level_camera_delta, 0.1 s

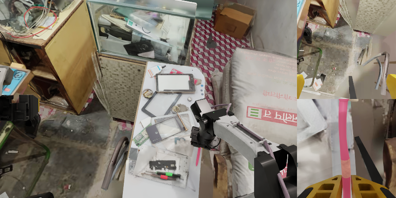R 222 806 200, 4 100 -6, 96 -6 -26, 8. L -362 507 235, 0 87 49, 100 0 -1, 94. Camera 839, 1 89 45, 100 -2 0

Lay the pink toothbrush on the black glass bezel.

R479470553505455504495 L500500500
